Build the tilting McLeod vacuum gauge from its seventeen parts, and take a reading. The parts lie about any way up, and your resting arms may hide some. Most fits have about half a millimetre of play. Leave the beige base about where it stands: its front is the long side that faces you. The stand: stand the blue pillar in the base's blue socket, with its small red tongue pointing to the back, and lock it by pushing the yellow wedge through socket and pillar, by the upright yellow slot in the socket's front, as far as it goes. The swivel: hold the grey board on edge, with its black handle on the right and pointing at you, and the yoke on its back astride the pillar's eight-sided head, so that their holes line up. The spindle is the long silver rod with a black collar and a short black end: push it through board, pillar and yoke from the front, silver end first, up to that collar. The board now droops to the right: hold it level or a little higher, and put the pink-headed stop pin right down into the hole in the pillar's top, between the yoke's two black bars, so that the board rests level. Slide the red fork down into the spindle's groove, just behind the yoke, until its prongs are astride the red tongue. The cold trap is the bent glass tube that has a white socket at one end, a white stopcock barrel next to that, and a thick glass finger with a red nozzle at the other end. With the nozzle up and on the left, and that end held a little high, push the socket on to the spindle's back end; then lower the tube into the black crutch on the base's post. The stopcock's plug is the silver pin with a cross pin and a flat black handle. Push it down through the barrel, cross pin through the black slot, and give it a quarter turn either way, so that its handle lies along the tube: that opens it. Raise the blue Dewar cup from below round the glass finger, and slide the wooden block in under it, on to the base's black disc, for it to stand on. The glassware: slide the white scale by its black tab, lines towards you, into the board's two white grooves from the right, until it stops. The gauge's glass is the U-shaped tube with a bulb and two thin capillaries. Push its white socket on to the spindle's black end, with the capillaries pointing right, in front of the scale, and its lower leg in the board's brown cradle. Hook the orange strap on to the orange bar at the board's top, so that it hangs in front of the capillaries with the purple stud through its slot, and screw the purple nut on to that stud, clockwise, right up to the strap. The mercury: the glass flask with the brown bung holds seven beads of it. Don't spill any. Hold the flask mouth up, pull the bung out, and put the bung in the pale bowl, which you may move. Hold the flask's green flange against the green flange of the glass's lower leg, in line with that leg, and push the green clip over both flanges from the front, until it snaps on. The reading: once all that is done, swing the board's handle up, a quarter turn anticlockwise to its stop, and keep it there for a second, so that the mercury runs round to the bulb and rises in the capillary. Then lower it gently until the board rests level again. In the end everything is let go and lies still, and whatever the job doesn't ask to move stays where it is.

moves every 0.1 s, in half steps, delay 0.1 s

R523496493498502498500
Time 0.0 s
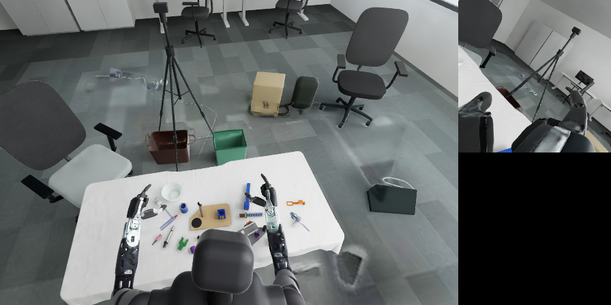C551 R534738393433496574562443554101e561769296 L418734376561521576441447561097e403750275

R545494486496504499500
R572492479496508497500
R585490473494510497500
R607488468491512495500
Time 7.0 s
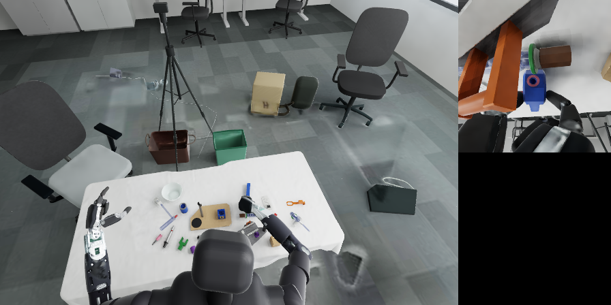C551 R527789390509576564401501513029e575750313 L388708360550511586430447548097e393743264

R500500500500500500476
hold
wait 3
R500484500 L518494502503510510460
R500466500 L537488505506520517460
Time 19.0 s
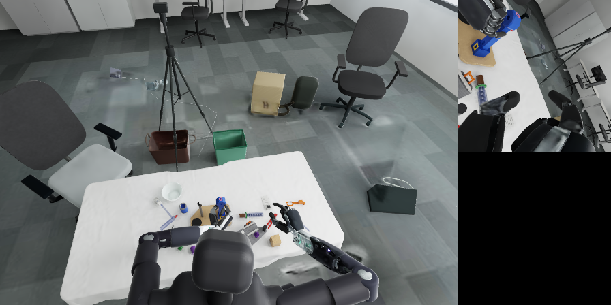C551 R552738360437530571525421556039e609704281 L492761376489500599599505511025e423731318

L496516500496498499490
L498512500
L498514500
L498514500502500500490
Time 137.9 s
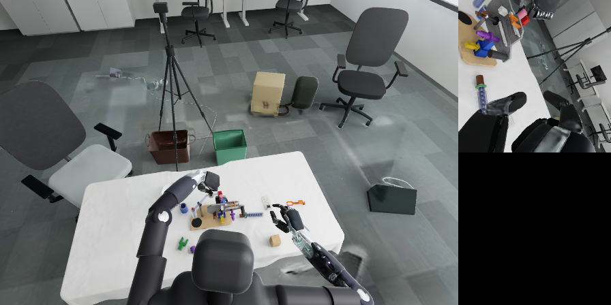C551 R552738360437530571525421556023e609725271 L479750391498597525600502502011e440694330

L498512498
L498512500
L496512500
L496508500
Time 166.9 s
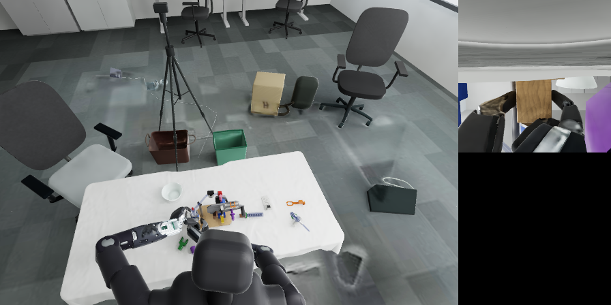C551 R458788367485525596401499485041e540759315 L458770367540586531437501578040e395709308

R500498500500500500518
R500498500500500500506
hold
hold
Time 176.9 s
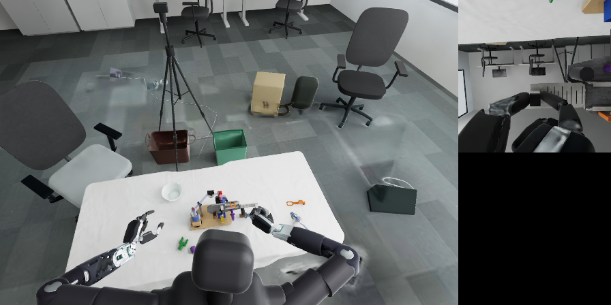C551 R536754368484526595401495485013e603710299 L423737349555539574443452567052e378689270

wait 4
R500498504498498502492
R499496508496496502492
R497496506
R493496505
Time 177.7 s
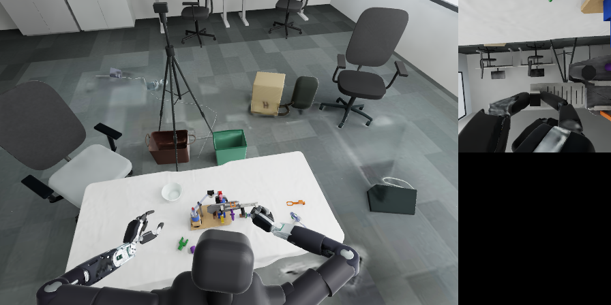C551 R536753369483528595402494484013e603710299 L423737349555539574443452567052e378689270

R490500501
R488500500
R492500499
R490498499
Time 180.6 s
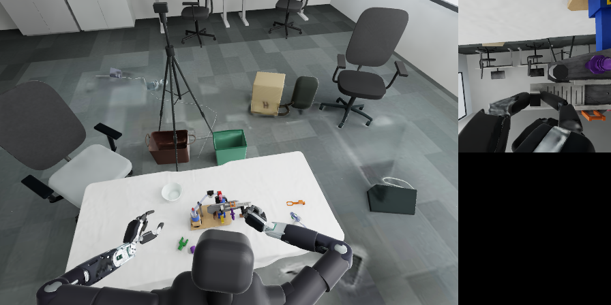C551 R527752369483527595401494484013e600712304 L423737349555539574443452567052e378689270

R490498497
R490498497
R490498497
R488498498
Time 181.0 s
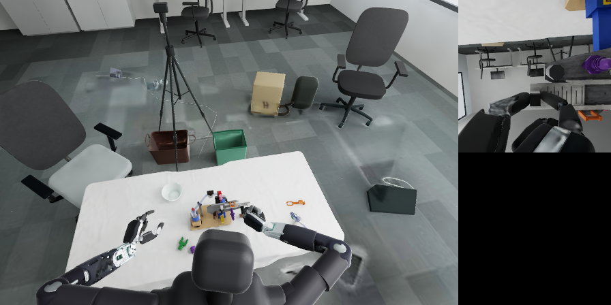C551 R526752368483527595401494484013e600712305 L423737349555539574443452567052e378689270

R490498497
R489498495
R489498495
R490498497
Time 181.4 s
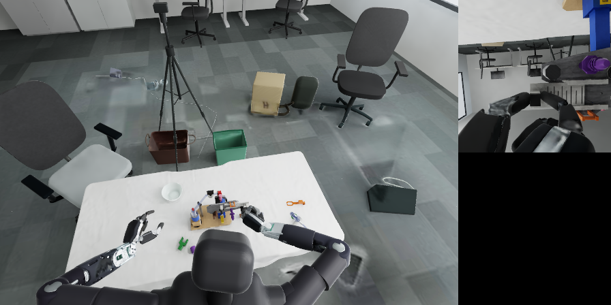C551 R524752368483527595401494484013e599713306 L423737349555539574443452567052e378689270

R490498497
R488498498
R490498497
R500500500500500500492
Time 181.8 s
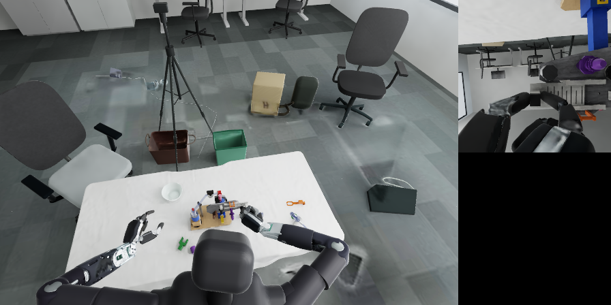C551 R523752368484527595401494485013e598713307 L423737349555539574443452567052e378689270

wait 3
R496500499
R492500497
R488500498
R500500500
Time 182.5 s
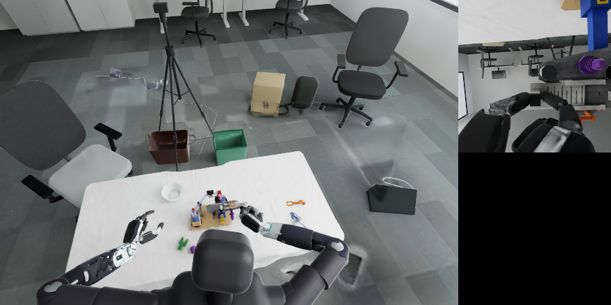C551 R523752368485527595401494486013e598713307 L423737349555539574443452567053e378689270

R500500500500500500492
hold
hold
hold
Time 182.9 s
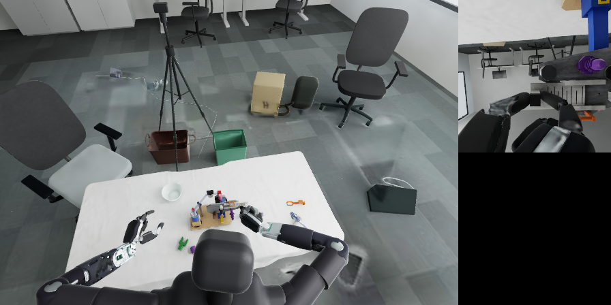C551 R523752368485527595401494486013e598713307 L423737349555539574443452567053e378689270

hold
R502500500
R504500500
R506500499
R508500499
R506500499
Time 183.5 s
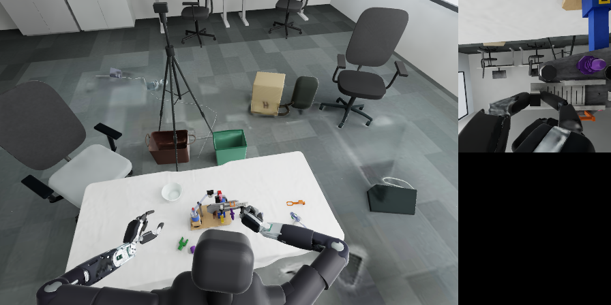C551 R524752368485527595401494486013e598713307 L423737349555539574443452567053e378689270

hold
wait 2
R502500504500498500492
R501500506498496498492
R497500504
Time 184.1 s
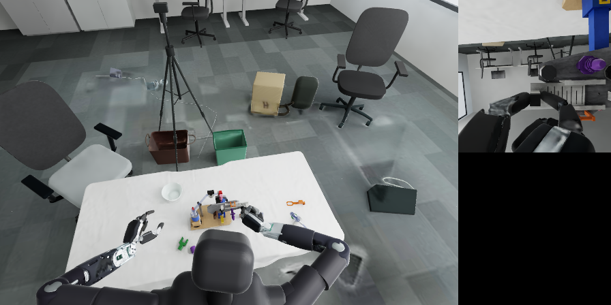C551 R524752368483528595401494484013e599713306 L423737349555539574443452567053e378689270

R492498503
R490500501
R490500499502500502492
R492500501
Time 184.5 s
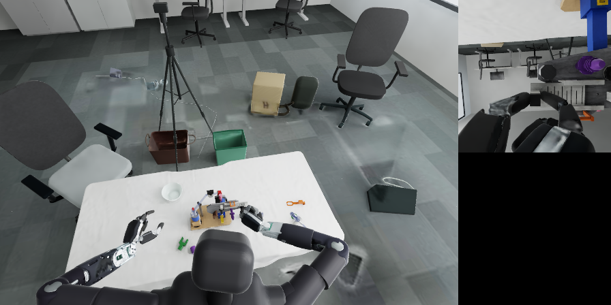C551 R523752368483528595401494484013e598713307 L423737349555539574443452567053e378689270

R492500499
R488500500
R490498499500500502492
R500500500500500500492
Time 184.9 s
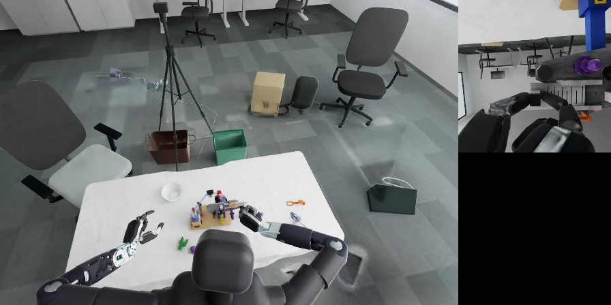C551 R522752368483527595401494484013e598714308 L423737349555539574443452567053e378689270

R500500500
hold
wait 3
R494500499
R490500497
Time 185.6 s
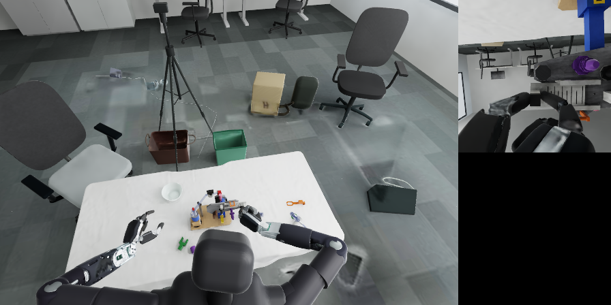C551 R522752368484527595401494485013e597714308 L423737349555539574443452567053e378689270

R500500500
R500500500
hold
hold
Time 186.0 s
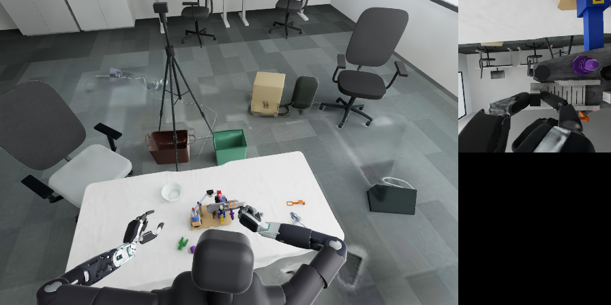C551 R521752368483527595401494485013e597714308 L423737349555539574443452567053e378689270

hold
R502500500
R506500501
R508500501
R508500503
R506500501
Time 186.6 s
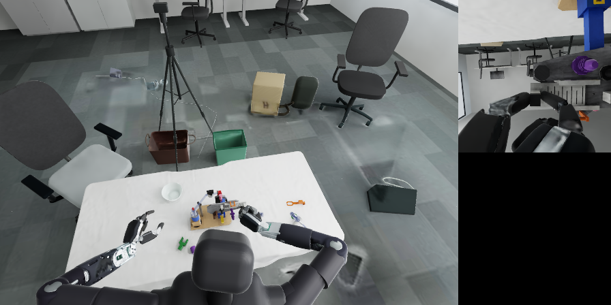C551 R522752368483527595401494484013e598714308 L423737349555539574443452567053e378689270

R504500501
hold
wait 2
R500498500500500498492
R496498500
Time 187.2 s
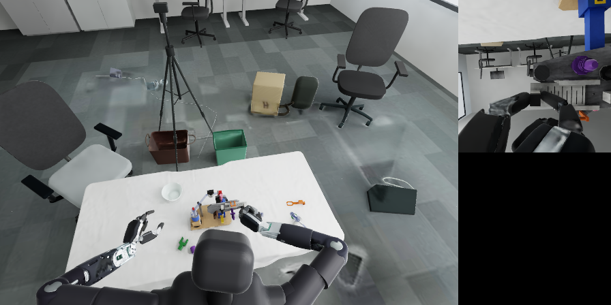C551 R522752368483527595401494484013e598714308 L423737349555539574443452567053e378689270

R492498499
R490498499
R490498497
R488498498
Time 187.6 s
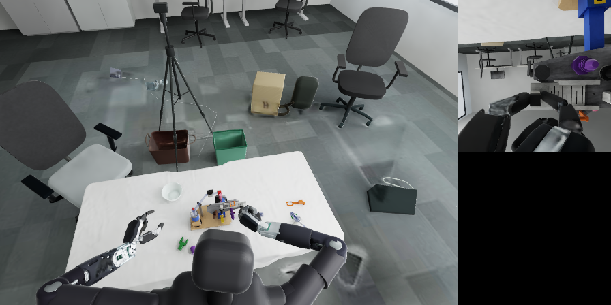C551 R521752368484528595401495485013e597714308 L423737349555539574443452567053e378689270

R490500497
R488498498
R488498498
R500500500
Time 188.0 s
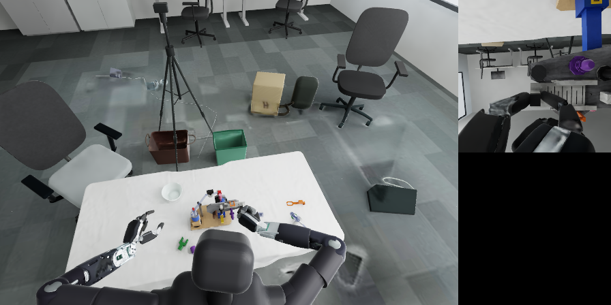C551 R520752368484528595401495485013e597714309 L423737349555539574443452567053e378689270

R500500500
hold
hold
hold
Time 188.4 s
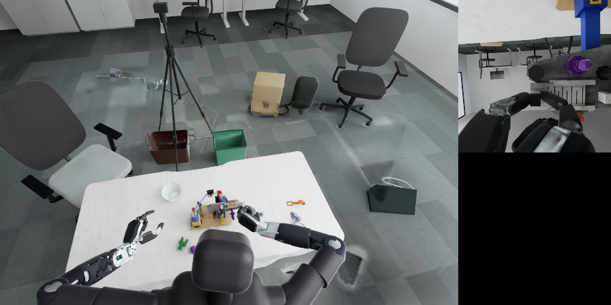C551 R520752368483528595401494484013e597714309 L423737349555539574443452567053e378689270

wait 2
R496500500500496500492
R494500499
R494498499
R492498499
R490498497
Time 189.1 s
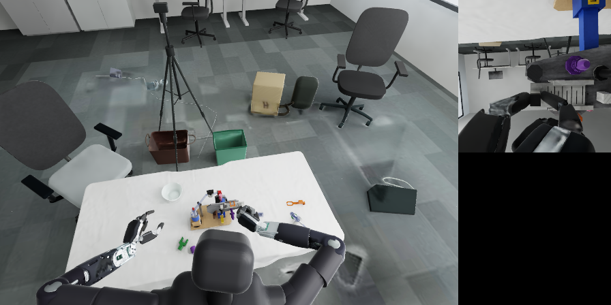C551 R519752368482528594402495483013e596714309 L423737349555539574443452567053e378689270

R490500497
R488500498
R488498498
R487498496
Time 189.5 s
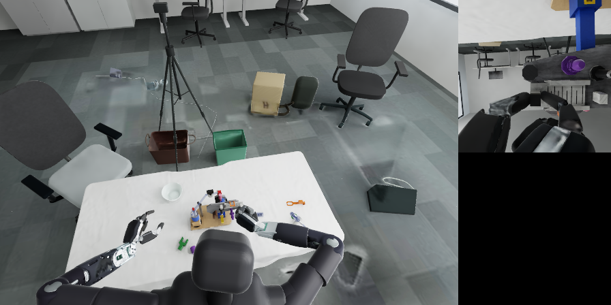C551 R517752368482528594402495483013e595715311 L423737349555539574443452567053e378689270

R490498497
R488498498
R490498497
R490498497
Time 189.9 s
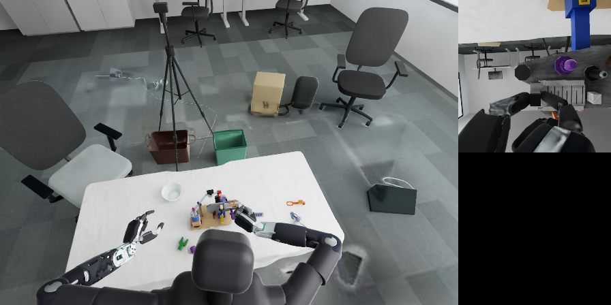C551 R515752368482528594402494483013e594715312 L423737349555539574443452567053e378689270

R490498497
R490498497
R494500499
R496500499
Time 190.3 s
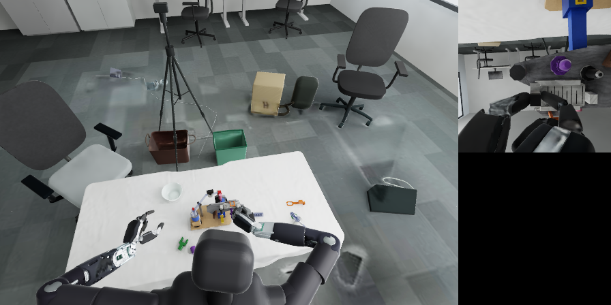C551 R514751367482528594402495483013e594716313 L423737349555539574443452567053e378689270

R496500499
R496500499
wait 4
R498500498500496500523
R498500498500496500523
R498500498500498500514
R498500498500500500506
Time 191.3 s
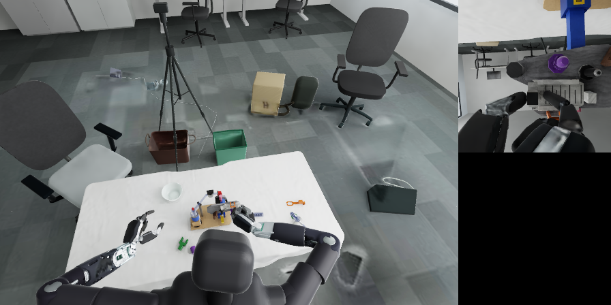C551 R514751367481528594402494482023e594716313 L423737349555539574443452567053e378689270

R498500498500500500505
hold
hold
R502490488
R505480475
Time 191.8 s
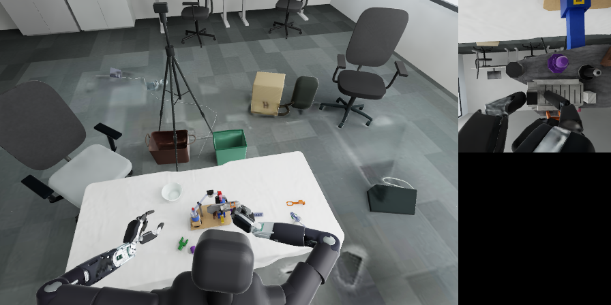C551 R513751367481528594402495482024e594715312 L423737349555539574443452567053e378689270

R510472468
R512470466
R523486475502504500500
R534504484504508501500
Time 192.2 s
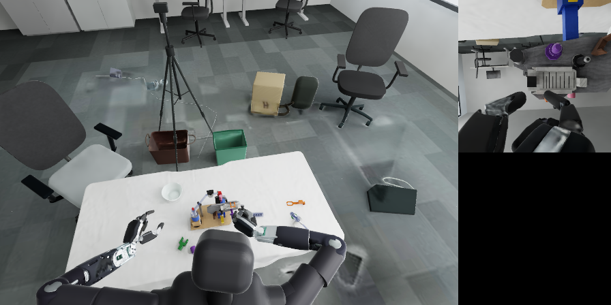C551 R515746360481527594402495482024e597713309 L423737349555539574443452567053e378689270

R549524492506514503508
R560534495506520503508
R576548497506528503507
R586556497506532503505
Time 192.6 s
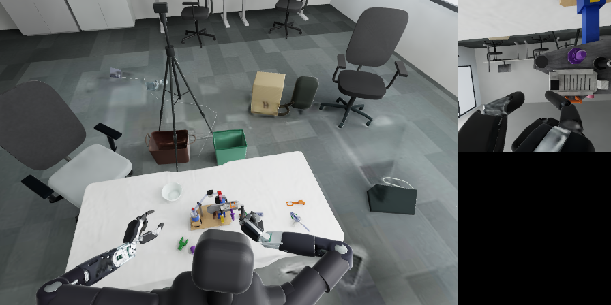C551 R525750359491521597401493493028e601712303 L423737349555539574443452567053e378689270

R600566498504540501500
R607570499504548501500
R610574496503556496500
R608574497501560492500e504544483
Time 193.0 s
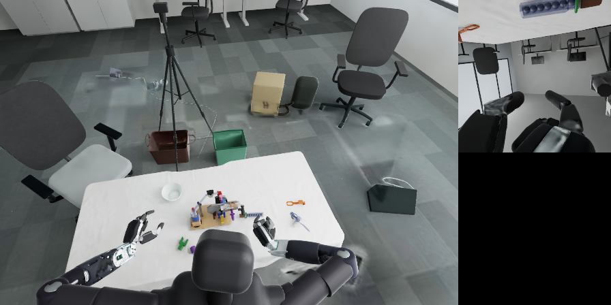C551 R546763359522515596403491523029e603716298 L423737349555539574443452567053e378689270

R604572497497560490500e508582455
R604574495492564487500
R597572490490560485500
R597572486488560483500e461644394
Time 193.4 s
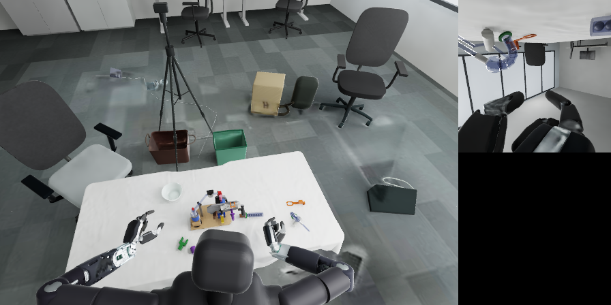C551 R565774360558511581419498559029e603732289 L423737349555539574443452567053e378689270

R583562484488552485500e452612419
R559548489491540489500
R530524496495520495500
R510510497498506500500
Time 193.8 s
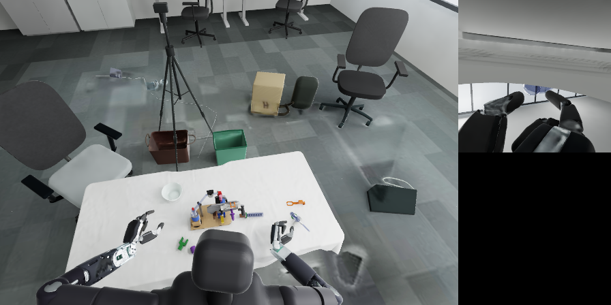C551 R579784359581508558442510581029e595752275 L423737349555539574443452567053e378689270

hold
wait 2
R515512506
R528522515
R537528522
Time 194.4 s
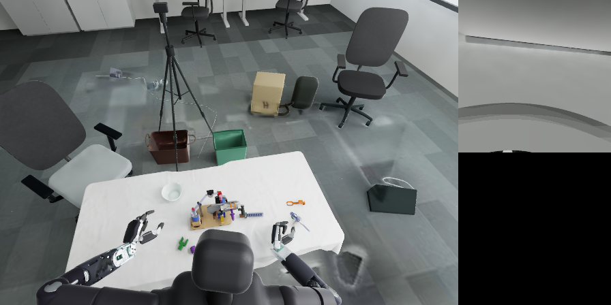C551 R581786360582508557442510581029e595753275 L423737349555539574443452567053e378689270

R537530524
R533526520e489512505
R528522517e489512505
R522518511
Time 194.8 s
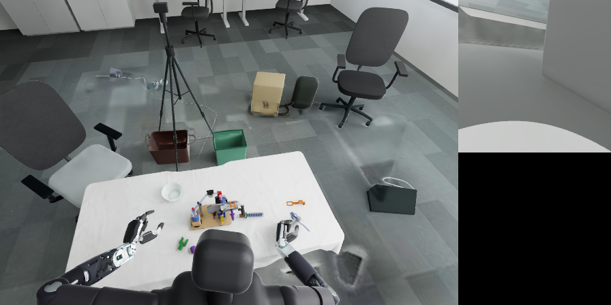C551 R588792364582508557442510581029e593755277 L423737349555539574443452567053e378689270

R515514510
R511510509
R511508507
R506504503500500500467
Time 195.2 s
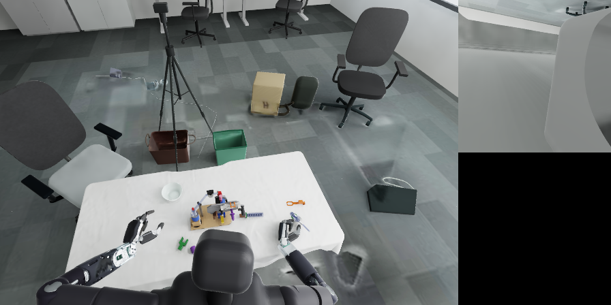C551 R591794366582508557443510581029e592755278 L423737349555539574443452567053e378689270

R502502502500500500467
R500500502500500500486
R500500500500500500485
R498500500500500500485
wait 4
R500482500
R500464500
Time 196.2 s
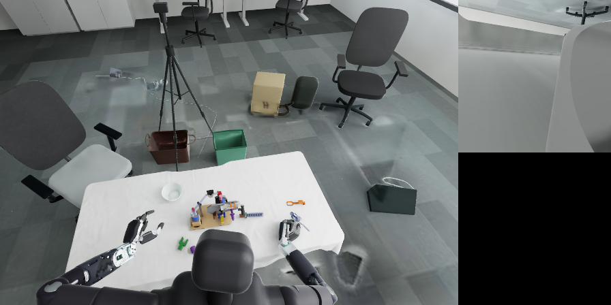C551 R591794366582508557442510581019e593755278 L423737349555539574443452567053e378689270

R493454491501496508490
R484454482502492516490
R468448470501482524490
R457442459502476530490
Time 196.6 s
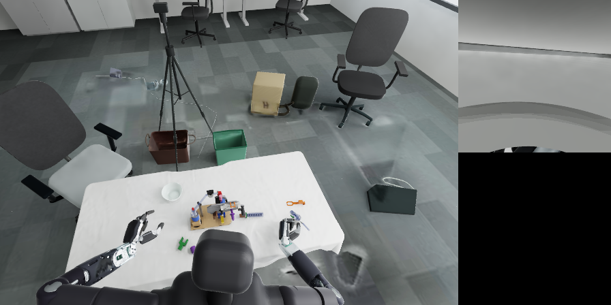C551 R588785364578515561438505578019e597750274 L423737349555539574443452567054e378689270

R445430448500468534490
R436424443499462536490
R429432450498456532490e531426456
R424444459496450529490e522432469
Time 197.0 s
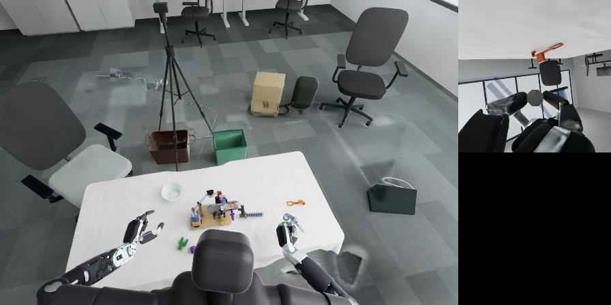C551 R575771354554533577422486561019e605737265 L423737349555539574443452567054e378689270

R411454467491442521490
R400460474490436515490
R391460479488430503490
R385458482489428489490
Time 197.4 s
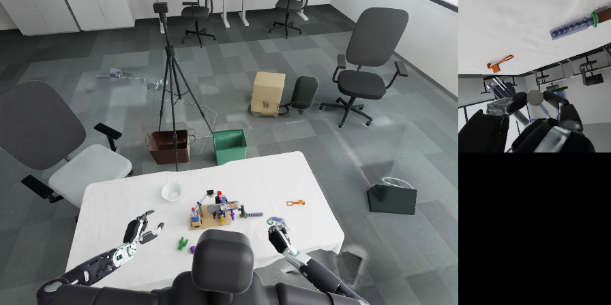C551 R556762347511545589406477523019e608727265 L423737349555539574443452567054e378689270

R377454483490434471490
R373450484495442458490
R378450489502456451490
R382454493508466449490
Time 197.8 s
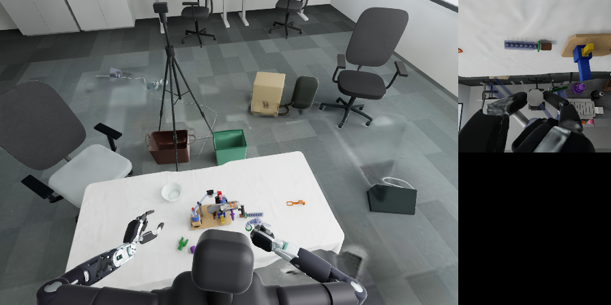C551 R532756343486555582402502482019e605730281 L423737349555539574443452567054e378689270

R389468502512478452490
R401484512516488454490e397526642
R408506522516498454490e405312691
R413516531520504453490
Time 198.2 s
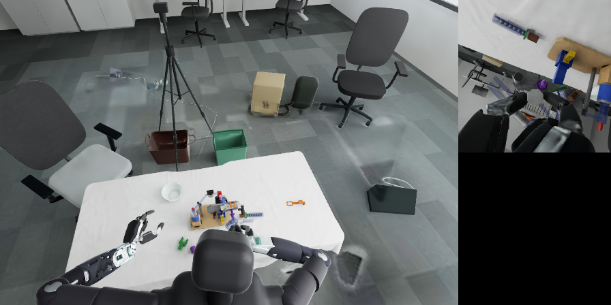C551 R511753342494555583411535470019e587738308 L423737349555539574443452567054e378689270

R440520550528516446490e288136639
R456520570537528441490e243168585
R481508587545534444490e252226533
R494492594550534451490e281296491
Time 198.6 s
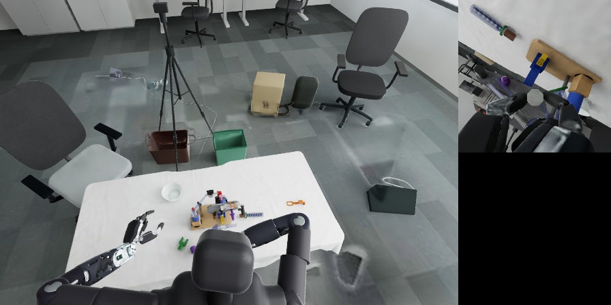C551 R496760340502556582420550467019e566706330 L423737349555539574443452567054e378689270

R497474571541520471490e366384474
R493480527517502492490
hold
hold
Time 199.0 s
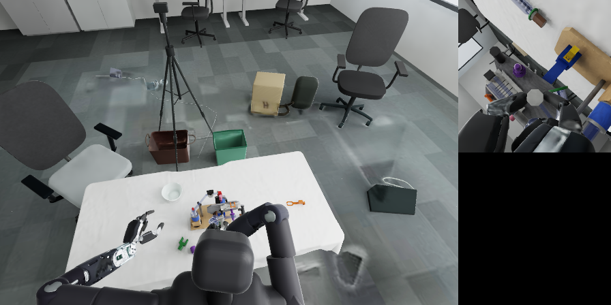C551 R495758350520538591428568488019e542684329 L423737349555539574443452567054e378689270

hold
R502502500502500502490
R506502499504500501490
R506504497506498499490e474478487
R504504498506498499490e466472484
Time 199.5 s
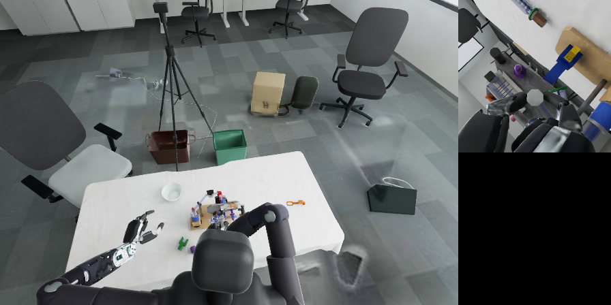C551 R496759350520536591427567489019e541683329 L423737349555539574443452567054e378689270

R500500504
R499500508
R499500506e476480485
R499500506e467474480
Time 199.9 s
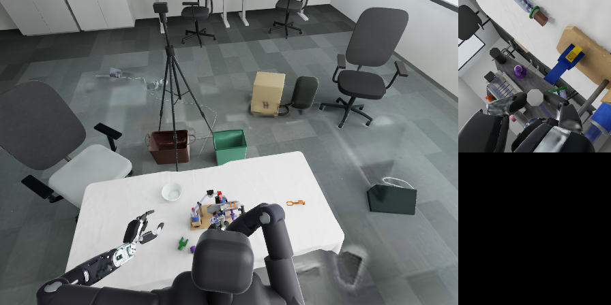C551 R496759351519534592427568490019e537680327 L423737349555539574443452567054e378689270

R497496510
R499496508
R499498506
R497500508e478486487
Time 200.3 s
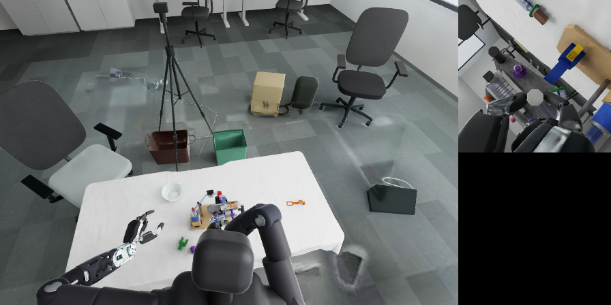C551 R496759352519534592427568490019e533677325 L423737349555539574443452567054e378689270

R499500508e474484483
R497496508
R499498510
R499500506
